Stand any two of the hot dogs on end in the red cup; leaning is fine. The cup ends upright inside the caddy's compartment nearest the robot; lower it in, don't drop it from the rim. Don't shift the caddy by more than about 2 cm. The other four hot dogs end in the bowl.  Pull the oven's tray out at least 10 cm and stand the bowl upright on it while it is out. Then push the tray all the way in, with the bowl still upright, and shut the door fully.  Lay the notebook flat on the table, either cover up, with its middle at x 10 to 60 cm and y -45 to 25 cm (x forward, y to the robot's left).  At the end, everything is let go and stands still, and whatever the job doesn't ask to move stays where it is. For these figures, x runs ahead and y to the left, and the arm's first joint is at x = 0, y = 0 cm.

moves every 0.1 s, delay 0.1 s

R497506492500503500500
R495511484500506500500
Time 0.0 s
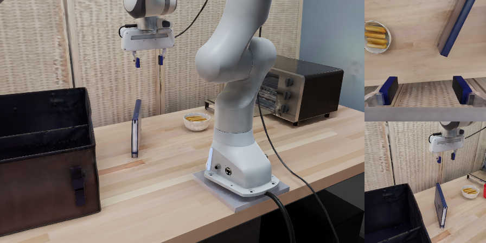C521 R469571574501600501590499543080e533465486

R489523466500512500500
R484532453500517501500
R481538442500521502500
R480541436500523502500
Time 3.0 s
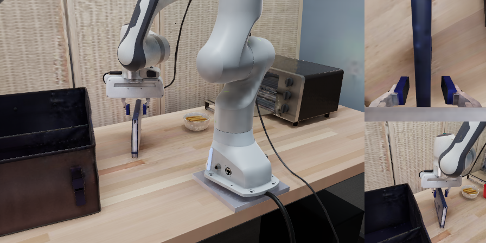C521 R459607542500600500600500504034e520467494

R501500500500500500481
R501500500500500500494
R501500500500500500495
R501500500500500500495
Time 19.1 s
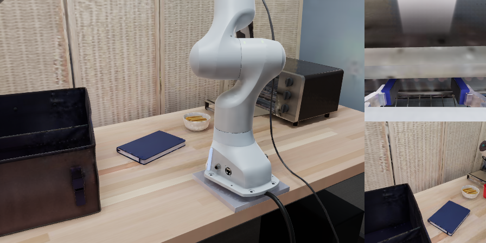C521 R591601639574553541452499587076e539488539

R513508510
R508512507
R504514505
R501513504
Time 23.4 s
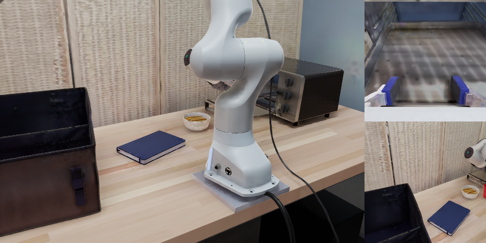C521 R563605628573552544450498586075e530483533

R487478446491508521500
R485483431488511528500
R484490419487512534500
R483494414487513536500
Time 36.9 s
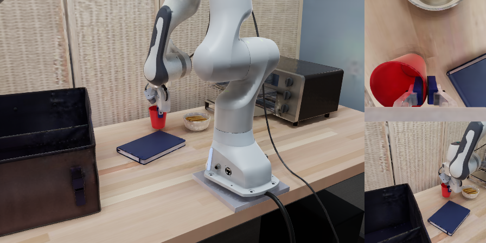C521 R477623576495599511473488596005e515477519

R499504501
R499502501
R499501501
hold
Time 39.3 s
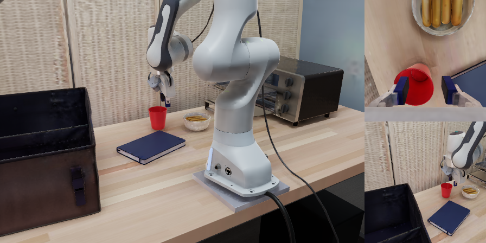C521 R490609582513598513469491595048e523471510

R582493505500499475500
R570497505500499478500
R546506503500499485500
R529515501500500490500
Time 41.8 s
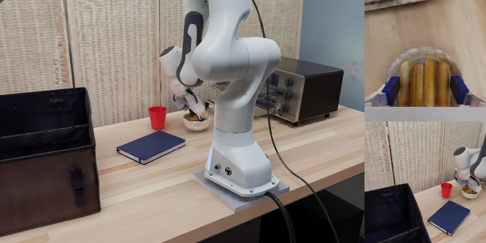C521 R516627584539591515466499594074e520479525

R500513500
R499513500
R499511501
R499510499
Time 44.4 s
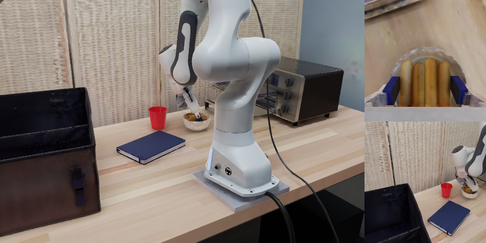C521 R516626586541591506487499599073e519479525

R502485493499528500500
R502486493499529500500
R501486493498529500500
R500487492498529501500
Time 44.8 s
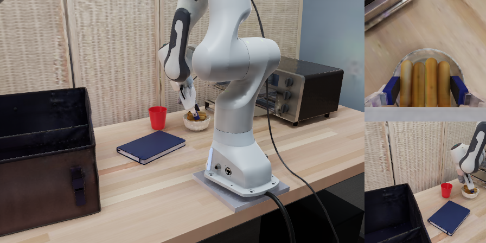C521 R516624585542591496515498599073e519479525

R499488493498529501500
R499490492497529501500
R499492492497529501500
R498494493497530502500
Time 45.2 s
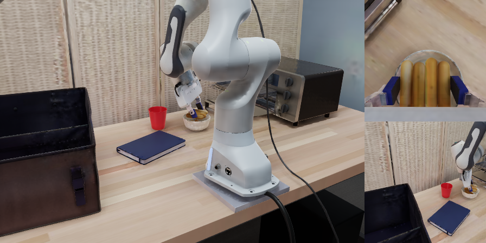C521 R517622585539591485541497591073e520479525

R497496493497530502500
R496498494497530502500
R496500494496529502500
R495501494496529502500
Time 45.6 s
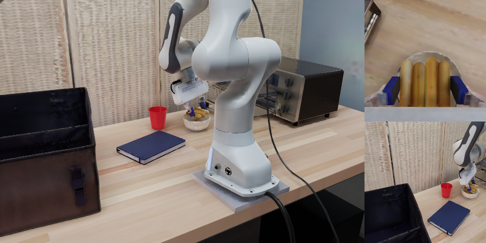C521 R517621584534591477563496578073e520479525

R495502494496529502500
R494501494496529503500
R494501495496529503500
R494500495496529503500
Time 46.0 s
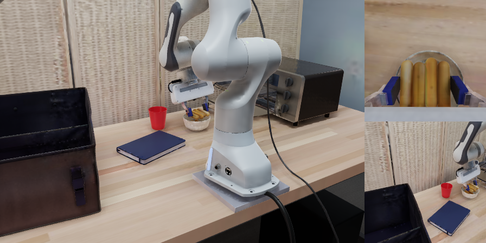C521 R517623584525592468584496554073e521480528

R494499495496524503500
R494498495496518503500
R493497495496512503500
R493497495496507503500
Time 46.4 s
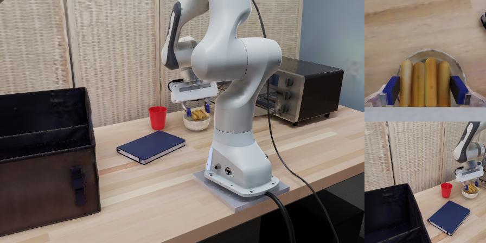C521 R517623584519592465592496539073e522481529

R493497495496505503500
R493497495496504504500
R493497495496503504500
R493497495496503504500
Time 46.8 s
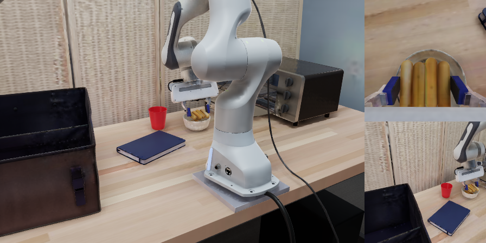C521 R517623584518592464593496536073e522481529

R493496495496503504500
R493496495496503504500
R493496495496503504500
R493497495496503504500
R494497495496503504500
R495497496497501503500
R495497497498501503500
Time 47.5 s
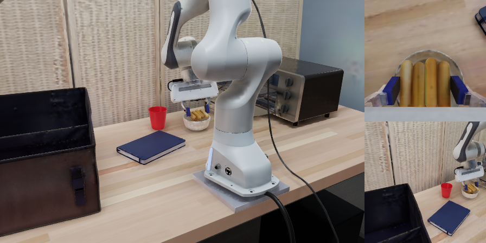C521 R517623583517591463594497534072e522481529

R495497497498501503500
R495497497498501503500
R495497497498501503500
R495497497498501503500
R497497497498500503500
R498497498
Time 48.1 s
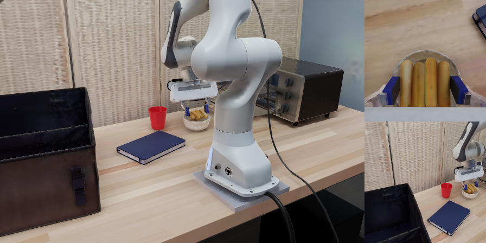C521 R515623583515591462594498533072e522481529

R500498499
R500498499
R500498499
R500498499
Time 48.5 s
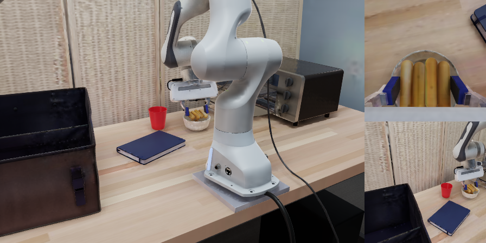C521 R515623583515591461594499533072e522481529

R500504499
R500509499
R500510499
R500514499
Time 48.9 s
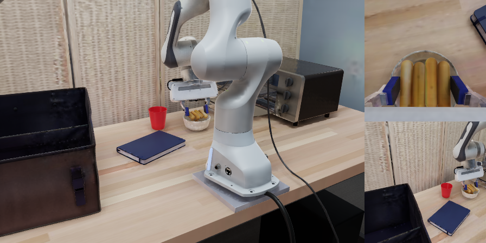C521 R515623582514591461594500534072e522481530

R500516500
R500514502
R500515503
R500515504
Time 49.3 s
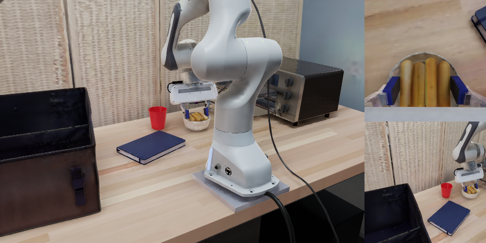C521 R515626582514590460594500534072e522482531

R499514504
R499515503
R499515503
R499513503
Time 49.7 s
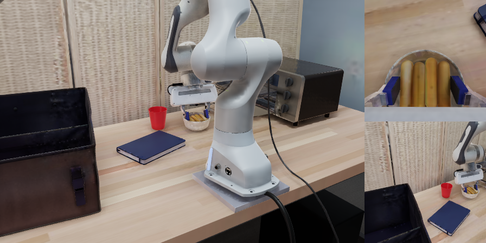C521 R515628582514590460594500534072e522484532

R500510503
R500508503
R500506503
R500506503
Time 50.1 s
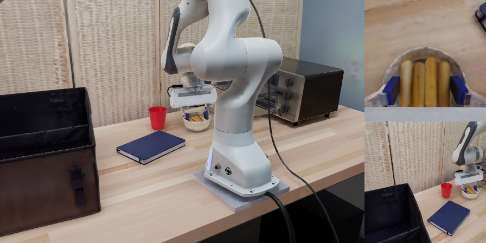C521 R515629582514590460594500534072e521484533

R500506503
R500506503
R500506503
R500506503
R500505502
R500499501501500500514
R500493501501500500505
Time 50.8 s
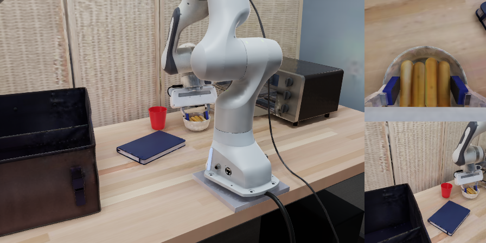C521 R515629582514591460594500534073e521484533

R500487501
R500480500
R499476501499500499500
R499473502
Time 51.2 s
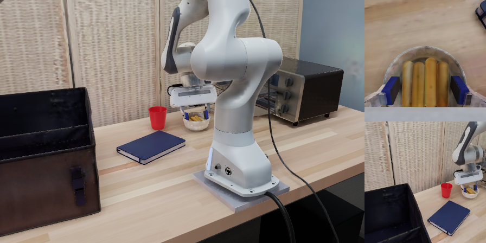C521 R515628583514591461594500534076e521484533

R498475504495500498500
R497478507493500497500
R497483506493500497500
R497488506494500497500
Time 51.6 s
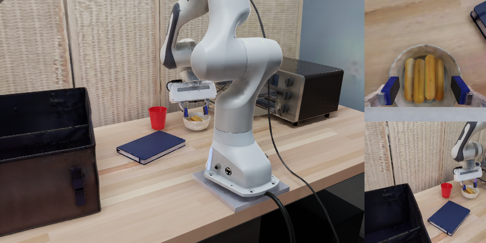C521 R514624585515589458594500534076e521484532

R498494503496500498500
R499498500496500498500
R500499498497500498500
R500499497497500498500
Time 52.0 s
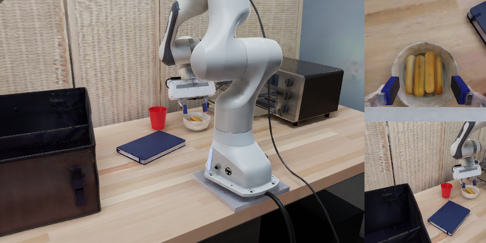C521 R514622587515588455594501534076e521484533

R500498498
R500497498
R500496498
R500496498
R500496498
R500496498
R500496497
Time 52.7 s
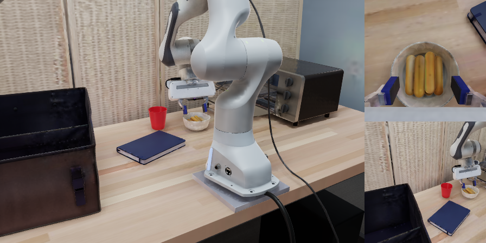C521 R514622587515588455594501534076e521485534

R500497498
R500498499
hold
hold
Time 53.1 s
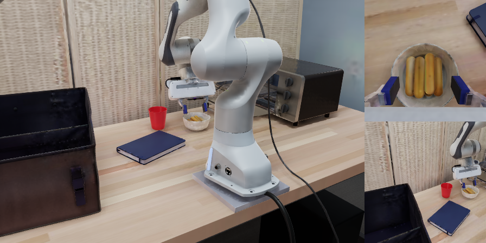C521 R514622587516587454594501534076e521485534

hold
R500502499500500499468
R500505499500500499468
R500508499500500499481
R500510500
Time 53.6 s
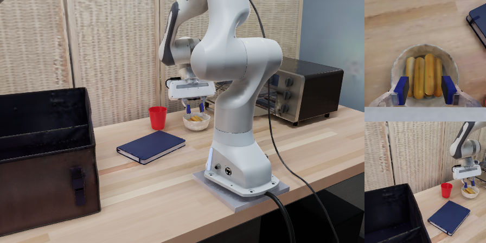C521 R514622586516587453594501533045e521485534

R500512501
R499513502
R499515502
R499516503
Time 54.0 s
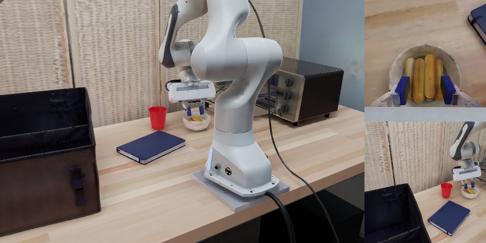C521 R514624586516586452594501534045e521486535

R498516503
R498516503
R498516503
R498516503
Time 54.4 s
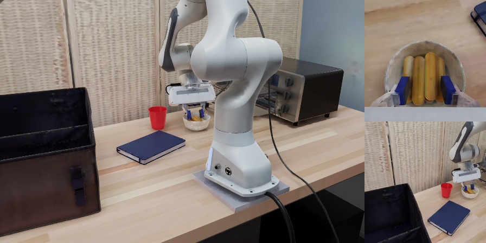C521 R514628586517586451594501534045e520488537

R499515503
R499518503
R499519503
R499522503
R499525503
R499526503503500500500
R499526503503500500500
R499526503503500500500
R499526503503500500500
R499526503503500500500
R499526503503500500500
R499526503503500500500
R499526503503500500500
R499526503503500500500
R499526503503500500485
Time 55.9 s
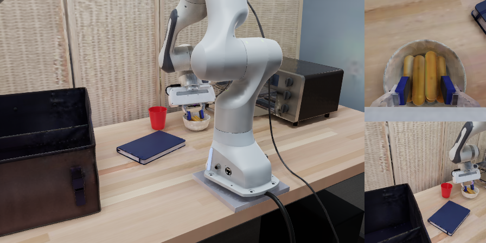C521 R514629586517586451594501534045e520489538

R499526503503500500485
R499526502503500500492
R499526502503500500495
R499526502503500500495
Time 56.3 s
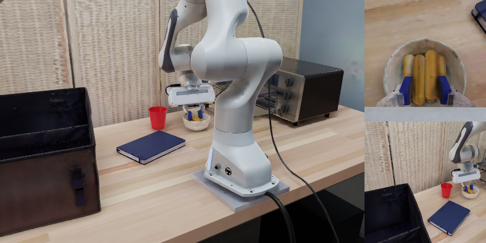C521 R514629586517586452594501534036e520489537

R499526502503500500495
R499518501503500500505
R500509501
R500500501
R500490500
R500480500
R500471499
R497462498503496504500
R495456496504492507500
R488457494506484515500
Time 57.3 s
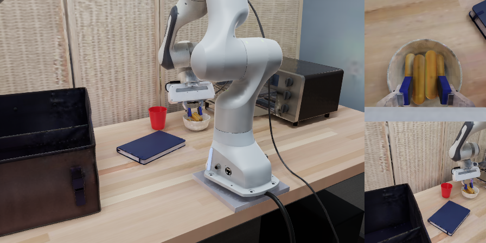C521 R513623588516587453593502536036e521486535

R483460490507477521500
R480464487508474525500
R480467487509473527500
R482469488510472528500
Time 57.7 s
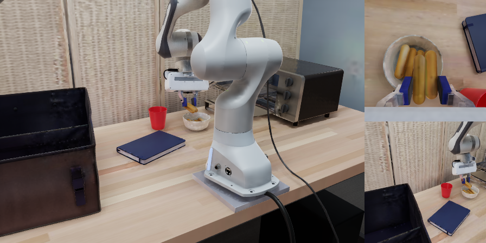C521 R505614589507591460579520558036e523480528

R483470488510472528500
R483472489510472527500
R482473489510472527500
R480477490511472526500
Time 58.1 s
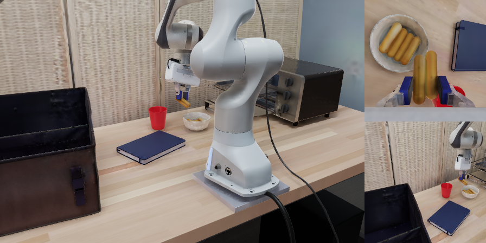C521 R499608588492593465554534577036e526476522

R479480491511472526500
R477484491511472526500
R476487491511473526500
R475491491511473526500
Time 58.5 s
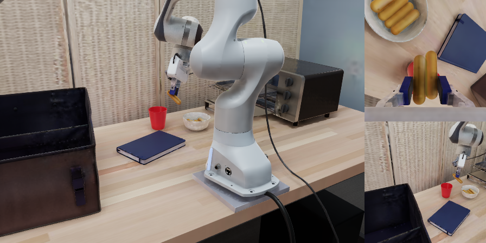C521 R488603587473590466513538592036e527474519

R475493492511473525500
R477495492510472525500
R479497493509472525500
R483499494508472526500
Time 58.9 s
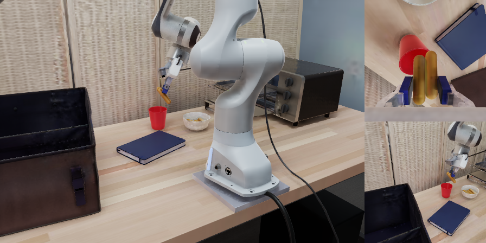C521 R479600585459585465476527593036e528474520

R485501498507472526500
R488502501507473526500
R490502504506474526500
R493502504505480520500
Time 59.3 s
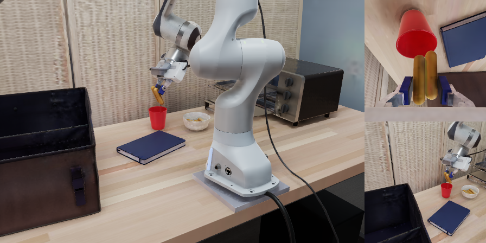C521 R474600583450575457445510583036e529476523

R496502505503487514500
R498502504502493508500
R499501502501497505500
R500500501501499503500
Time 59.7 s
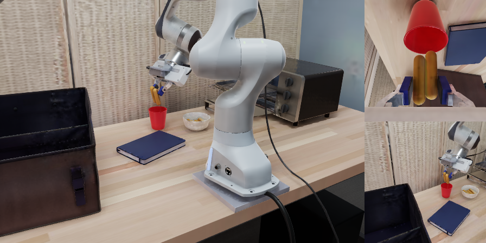C521 R473601584447571453435502576036e529479527

hold
R501499501
R502499501
R502499501
R502499501
R502505501
R503511501
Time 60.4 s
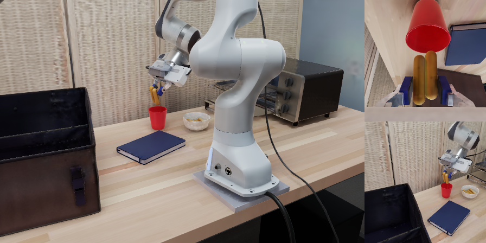C521 R473601584447570453434501575036e529479528

R502517500
R501522500
R500525501
R500527503
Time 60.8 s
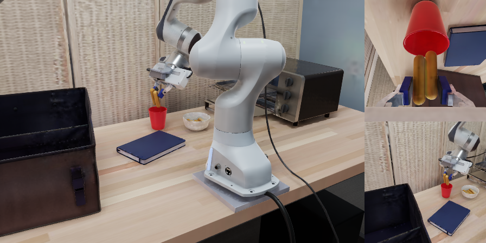C521 R473604583446569452434501575036e530481530

R500526504
R499526504
R499524504
R499522504
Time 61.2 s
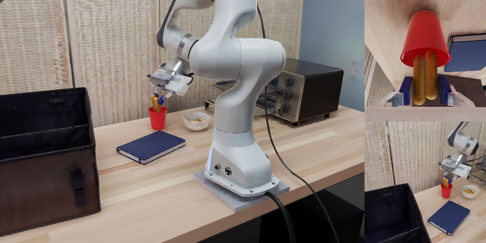C521 R474611583446569452434501575036e530484534

R499519504
R499517504
R499515503
R499514503
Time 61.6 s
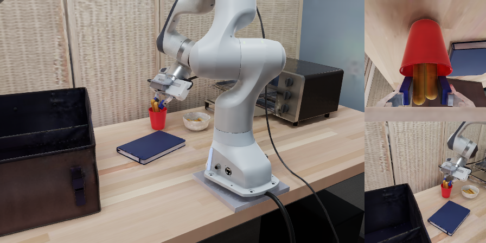C521 R474615584446569452434501575036e530486537

R499511503
R499508503
R499506503
R499505503
